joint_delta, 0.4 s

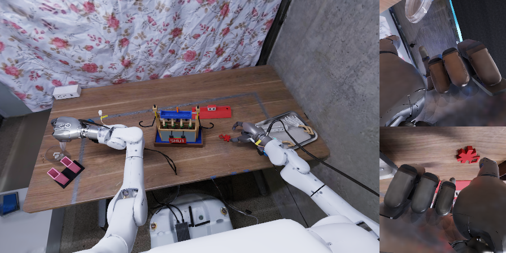R joints -81 -50 0 -116 -17 -16 8, 502 -279 54, 26 46 -85, -87 49 0, 57, tips -51 -123 239, -52 -191 244, -20 -140 138, -1 -142 133, 16 -150 128. L joints 32 -5 3 -69 98 77 6, 595 494 195, 25 59 -76, -25 80 54, 33, tips -86 140 213, -85 187 218, -43 153 124, -25 150 119, -9 162 112. Camera 41 38 878, 56 -10 -83, -18 -98 0

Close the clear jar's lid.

R500500500500500500500502t500500500i500501500m500500500r500500500 L504442426496422476667502i500500500
